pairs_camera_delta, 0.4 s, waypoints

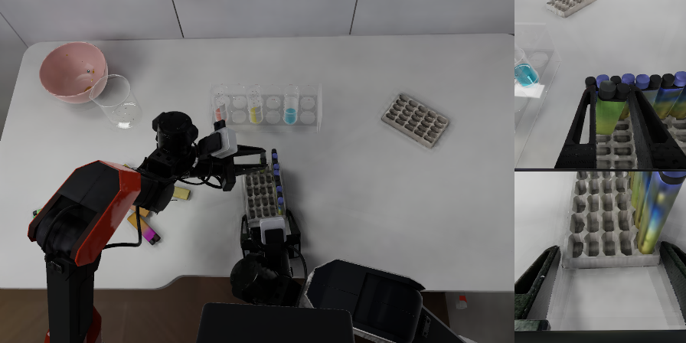R 19 92 891, -10 -71 70, 99 -12 2, 77. L 6 -23 858, 97 -5 24, 13 94 -32, 22. Camera 868, -4 -40 -92

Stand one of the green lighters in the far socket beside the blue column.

R: position x=+0 y=+0 z=+0 rotation rx=+0.0 ry=+0.1 rz=+0.0 grip=-12 | L: position x=+1 y=+1 z=+1 rotation rx=-0.2 ry=-0.1 rz=+0.0 grip=-22
